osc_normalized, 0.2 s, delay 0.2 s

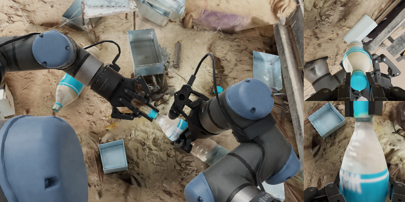R 371 -123 166, 24 30 -92, 88 -47 8, 61. L 407 -46 217, -41 -82 -41, 58 -58 58, 24. Camera 4 -7 879, 55 -5 -83, -3 -100 4

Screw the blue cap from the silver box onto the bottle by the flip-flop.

[0.000, 0.000, 0.000, 0.000, 0.000, 0.000, 0.53, -0.004, -0.009, -0.001, -0.133, -0.287, -0.143, 0.99]
